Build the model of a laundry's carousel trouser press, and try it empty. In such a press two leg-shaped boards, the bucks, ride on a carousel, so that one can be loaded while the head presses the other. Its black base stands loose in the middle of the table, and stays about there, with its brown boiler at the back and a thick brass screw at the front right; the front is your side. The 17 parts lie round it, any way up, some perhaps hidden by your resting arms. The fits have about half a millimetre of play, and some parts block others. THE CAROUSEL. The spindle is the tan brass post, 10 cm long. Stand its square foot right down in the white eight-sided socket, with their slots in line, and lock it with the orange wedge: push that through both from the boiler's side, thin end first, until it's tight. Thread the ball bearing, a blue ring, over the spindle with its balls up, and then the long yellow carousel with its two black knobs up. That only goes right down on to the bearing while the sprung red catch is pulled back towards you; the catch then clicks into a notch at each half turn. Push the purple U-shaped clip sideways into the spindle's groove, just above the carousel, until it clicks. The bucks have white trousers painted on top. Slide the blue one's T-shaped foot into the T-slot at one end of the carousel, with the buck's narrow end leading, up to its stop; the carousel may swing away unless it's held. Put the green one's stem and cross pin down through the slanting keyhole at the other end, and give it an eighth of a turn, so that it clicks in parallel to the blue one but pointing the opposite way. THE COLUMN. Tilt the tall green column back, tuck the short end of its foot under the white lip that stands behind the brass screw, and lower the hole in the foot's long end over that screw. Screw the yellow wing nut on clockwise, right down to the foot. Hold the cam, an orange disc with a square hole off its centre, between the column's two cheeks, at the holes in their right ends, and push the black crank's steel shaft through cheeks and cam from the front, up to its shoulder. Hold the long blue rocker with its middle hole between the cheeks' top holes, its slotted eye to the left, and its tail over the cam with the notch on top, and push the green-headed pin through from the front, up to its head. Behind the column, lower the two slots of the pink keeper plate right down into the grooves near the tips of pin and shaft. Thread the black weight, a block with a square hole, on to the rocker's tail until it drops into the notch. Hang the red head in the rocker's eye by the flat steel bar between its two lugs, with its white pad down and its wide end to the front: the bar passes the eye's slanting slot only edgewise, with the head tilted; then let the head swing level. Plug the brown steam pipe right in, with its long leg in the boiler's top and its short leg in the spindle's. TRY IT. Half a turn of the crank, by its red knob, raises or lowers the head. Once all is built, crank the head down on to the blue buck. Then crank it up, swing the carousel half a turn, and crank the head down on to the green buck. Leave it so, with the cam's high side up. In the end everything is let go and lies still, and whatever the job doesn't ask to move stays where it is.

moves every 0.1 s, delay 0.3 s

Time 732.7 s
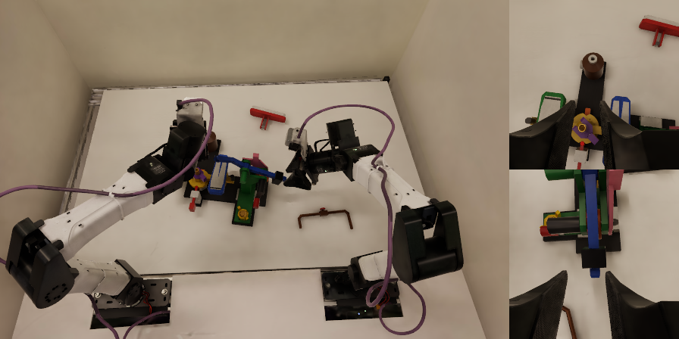C560 R515699360414548514519505598040 L457679378501541591600502497026

R497492505505498502500
R499499502
R500502501
R500502501
R501503501
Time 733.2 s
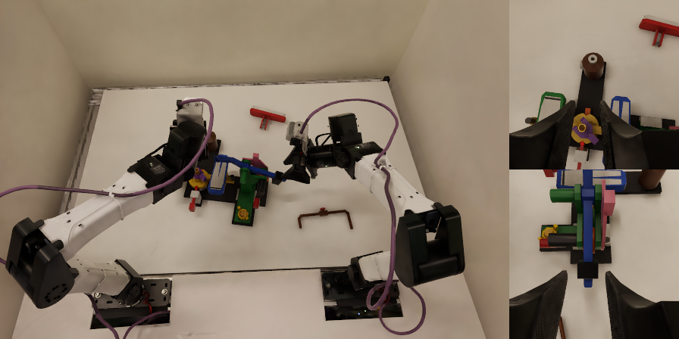C560 R513692362411542515516497599040 L457679378501541591600502497026

R501503500
R501503500
R501503500
R501503500
R501503500
R500502500
R500502500
R500502500
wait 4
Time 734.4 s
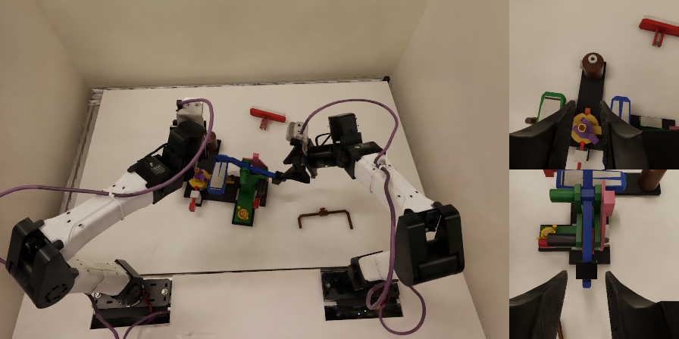C560 R513693362411542515515497599040 L457679378501541591600502497026

R500500511501501500500
R501500522504501499500
R502501536506502499500
R503501545509502499500
R503500549511502499500
R504501550511502498500
R505503550511502498500
